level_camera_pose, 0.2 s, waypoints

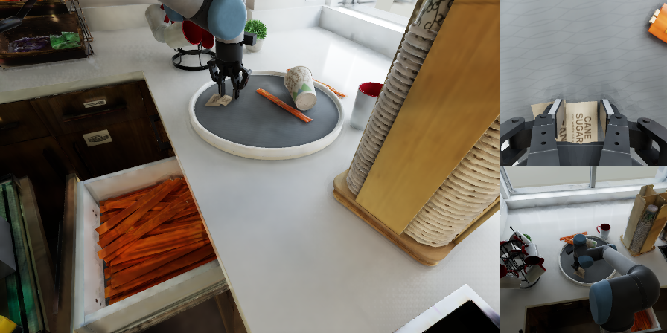R -57 365 712, -5 100 2, 90 5 -43, 37. Camera 405, 2 69 72, 100 -2 0
R486591428495600502590505457037

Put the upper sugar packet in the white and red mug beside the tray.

R486591428495600503590505457029
